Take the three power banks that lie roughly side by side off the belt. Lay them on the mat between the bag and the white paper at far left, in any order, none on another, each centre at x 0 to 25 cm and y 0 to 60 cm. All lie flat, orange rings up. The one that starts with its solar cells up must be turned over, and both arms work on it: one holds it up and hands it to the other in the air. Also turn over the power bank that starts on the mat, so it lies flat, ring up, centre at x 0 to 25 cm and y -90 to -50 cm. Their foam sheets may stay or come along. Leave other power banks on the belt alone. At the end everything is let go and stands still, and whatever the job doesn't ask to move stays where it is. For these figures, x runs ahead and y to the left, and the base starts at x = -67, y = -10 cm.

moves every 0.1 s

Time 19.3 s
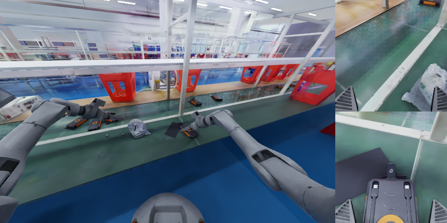C533 R547654415461576553580499560119e587591289 L407618407542564564583500444120e386561270 E500533

R501469495501498501500
R499457494502496502500
R488447494505490503500
R478442496507484505500
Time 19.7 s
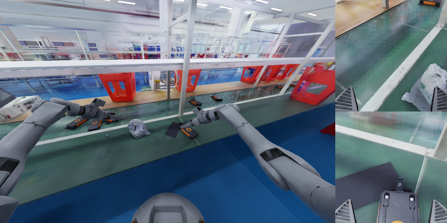C533 R543637412453572551573500568119e592588290 L407618407542564564583500444120e386561270 E500533

R472447497508480507500
R469456498508479508500
R477469498506484507500
R485476499504490505500
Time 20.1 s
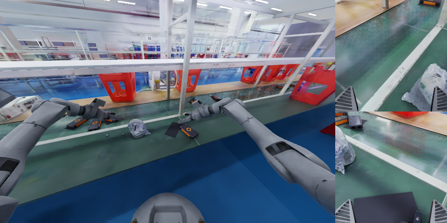C533 R533624410436563543555499583119e596584292 L407618407542564564583500444120e386561270 E500533

R493487499501495503500
R498494500
R500497500
R499497500
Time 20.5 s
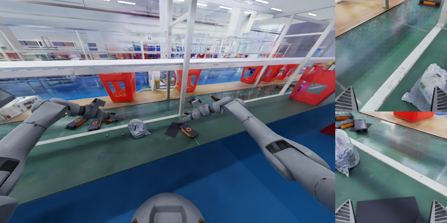C533 R531621410432561541552500586119e596583293 L407618407542564564583500444120e386561270 E500533

R499497500
R499497500
R499497500
hold
hold
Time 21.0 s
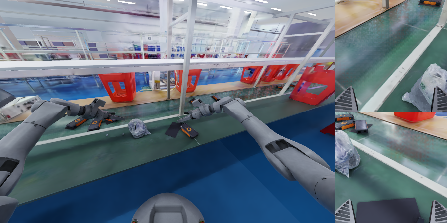C533 R531621410432561541552500586119e596583293 L407618407542564564583500444120e386561270 E500533

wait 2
B505503502
B508507504
B512511506
B514514507
B515516507
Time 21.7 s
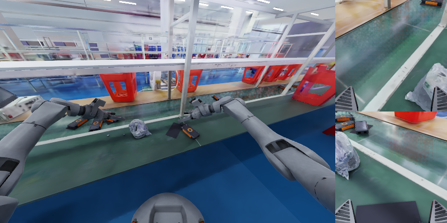C534 R530622410432561541551500586119e596584293 L406620407542564564583500445120e386563269 E500533

B516517507
B516517507
B516517507
B515517507
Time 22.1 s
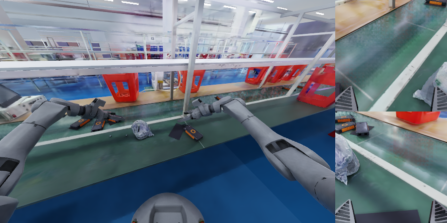C534 R529620406432561541551500586119e594582290 L404618403542564564583500445120e384561266 E500533

B515517508
B515517508
B515517508
B515517507
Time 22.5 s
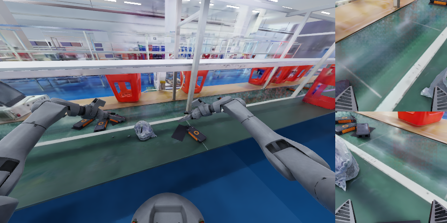C534 R529617407432561541552500586119e594579290 L404615404543564564583500444120e383558267 E500533

B516517507
B516517507
B516517507
B516517507
